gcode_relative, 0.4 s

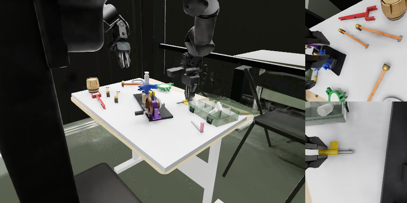R 456 -102 25, 0 -1 -100, 25 97 0, 12. L 283 223 165, -13 -46 -88, 99 -7 -11, 22. Camera -279 -695 402, 59 71 -40, 77 -64 0

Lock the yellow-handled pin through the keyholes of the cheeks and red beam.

T1 G91 G1 X-2.0 Y4.0 Z43.5 A2.8 B0.1 C-1.7 S0.0
T2 G91 G1 X20.1 Y-23.7 Z27.4 A-0.4 B6.6 C14.4 S32.1
